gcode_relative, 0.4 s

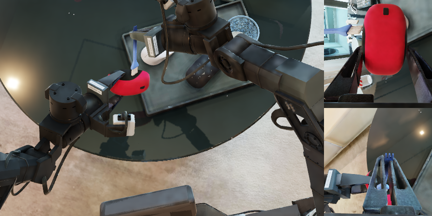R 444 -19 288, 43 75 -50, 49 -66 -57, 6. L 370 40 201, 54 -67 -51, -53 21 -82, 55. Camera 100 -3 1081, 22 -4 -97, -20 -98 0

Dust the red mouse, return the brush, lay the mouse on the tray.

T1 G91 G1 X-1.1 Y0.8 Z-2.7 A0.0 B0.0 C0.0 S0.0
T2 G91 G1 X0.1 Y0.7 Z0.0 A0.0 B0.0 C0.0 S13.8
